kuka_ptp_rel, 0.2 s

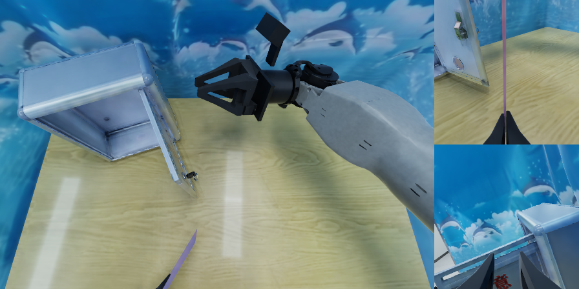R joints -44 -30 62 66 -73 -2 75, 607 17 284, -17 95 26, 90 26 -36, 23. L joints -44 21 -14 -117 -2 -12 6, 301 94 106, 85 -51 -16, -53 -84 -10, 2. Camera 414 -7 548, 34 1 -94, 0 -100 -2

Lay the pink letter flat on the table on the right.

R: GRIP(24.0)
L: PTP_REL {A1 4.72, A2 1.74, A3 -5.24, A4 0.46, A5 -8.17, A6 3.07, A7 -0.41}
L: GRIP(0.0)
